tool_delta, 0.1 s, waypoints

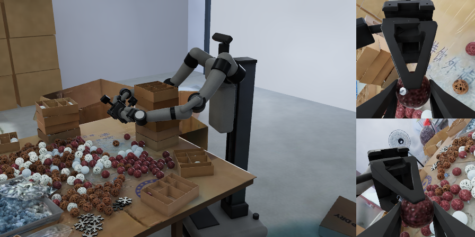R -337 624 1775, 18 0 -98, -71 69 -13, 35. L -333 623 1767, -46 37 80, 69 72 7, 36. Camera 833, 0 34 94, 100 0 0

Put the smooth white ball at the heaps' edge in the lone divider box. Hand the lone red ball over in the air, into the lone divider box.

R500500500499500500513 L500500500500499500491
